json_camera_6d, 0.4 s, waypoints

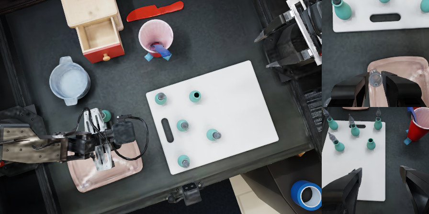R 245 -130 546, -70 35 62, -39 -92 8, 61. L -120 77 662, 37 -1 93, 25 96 -9, 19. Camera 753, 0 -9 -100
{"right": {"position": [0.245, -0.130, 0.546], "rotation": [-0.600, 0.186, -0.778, -0.387, -0.919, 0.078], "gripper": 0.061}, "left": {"position": [-0.120, 0.077, 0.662], "rotation": [0.894, -0.268, -0.359, 0.252, 0.963, -0.090], "gripper": 0.019}}

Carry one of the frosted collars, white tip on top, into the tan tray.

{"right": {"position": [0.245, -0.130, 0.546], "rotation": [-0.600, 0.187, -0.778, -0.387, -0.919, 0.078], "gripper": 0.061}, "left": {"position": [-0.208, 0.126, 0.686], "rotation": [0.899, -0.261, -0.352, 0.246, 0.965, -0.087], "gripper": 0.007}}
